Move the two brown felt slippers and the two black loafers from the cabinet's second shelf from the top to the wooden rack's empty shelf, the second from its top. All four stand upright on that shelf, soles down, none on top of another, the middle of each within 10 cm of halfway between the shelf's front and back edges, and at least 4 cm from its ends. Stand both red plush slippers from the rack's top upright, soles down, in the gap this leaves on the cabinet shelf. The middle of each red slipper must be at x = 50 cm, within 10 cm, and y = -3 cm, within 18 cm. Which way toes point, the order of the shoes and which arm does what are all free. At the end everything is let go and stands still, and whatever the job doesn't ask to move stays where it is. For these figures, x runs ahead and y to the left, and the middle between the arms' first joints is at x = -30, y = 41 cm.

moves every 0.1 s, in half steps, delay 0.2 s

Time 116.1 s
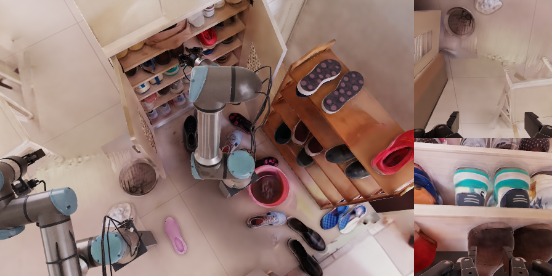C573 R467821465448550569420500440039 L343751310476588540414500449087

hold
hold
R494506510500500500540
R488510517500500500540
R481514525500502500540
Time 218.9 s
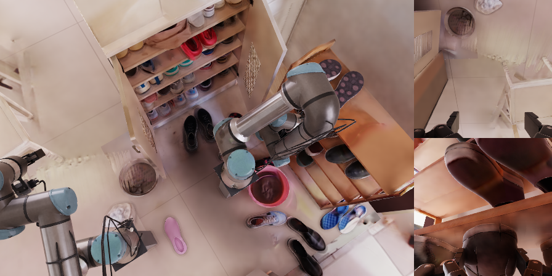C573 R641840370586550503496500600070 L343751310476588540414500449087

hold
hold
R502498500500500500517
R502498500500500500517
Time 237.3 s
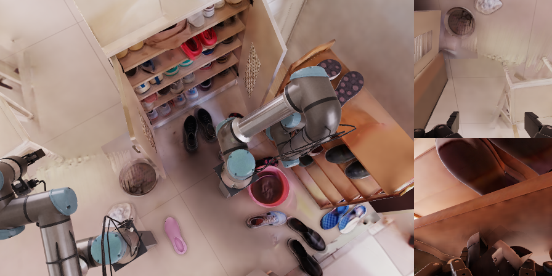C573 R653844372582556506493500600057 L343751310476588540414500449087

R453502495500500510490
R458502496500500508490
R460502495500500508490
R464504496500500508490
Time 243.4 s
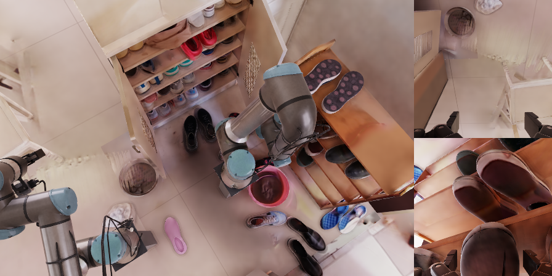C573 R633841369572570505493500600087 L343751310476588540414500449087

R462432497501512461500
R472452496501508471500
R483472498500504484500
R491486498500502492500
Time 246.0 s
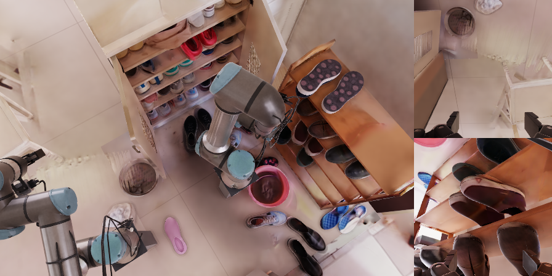C573 R600830386581557490511501599087 L343751310476588540414500449087

R428442528499496480500
R447456521501496485500
R466470514502496489500
R480482509501498494500
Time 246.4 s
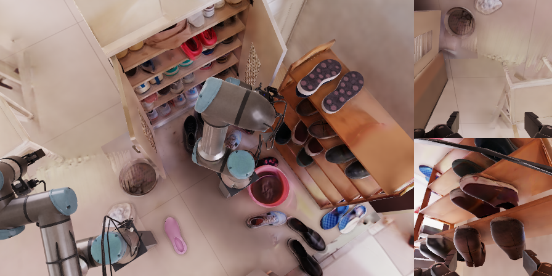C573 R589823390586550490511501599087 L343751310476588540414500449087

R489488505
R495494503
R498496500
hold
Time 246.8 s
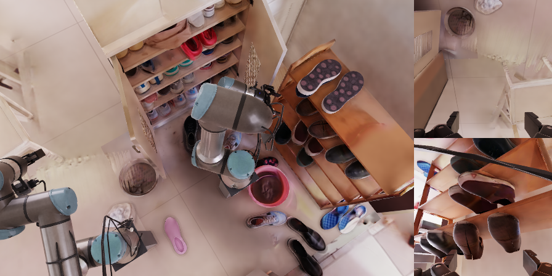C573 R586820392588547491510500600087 L343751310476588540414500449087

hold
hold
hold
hold
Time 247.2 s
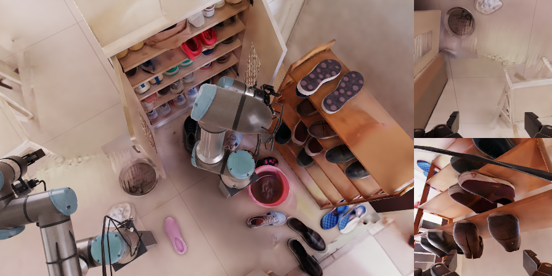C573 R586820392588547491510500600087 L343751310476588540414500449087

hold
hold
hold
hold
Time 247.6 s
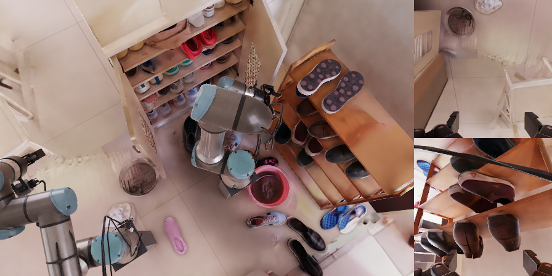C573 R586820392588547491510500600087 L343751310476588540414500449087

hold
hold
hold
hold
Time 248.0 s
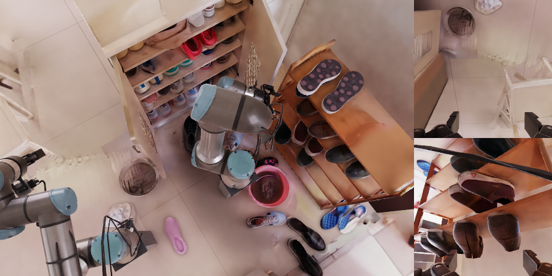C573 R586820392588547491510500600087 L343751310476588540414500449087

hold
hold
hold
hold
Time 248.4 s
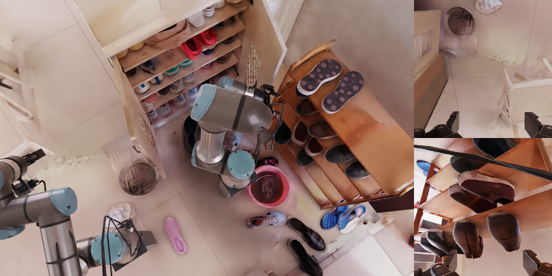C573 R586820392588547491510500600087 L343751310476588540414500449087

done
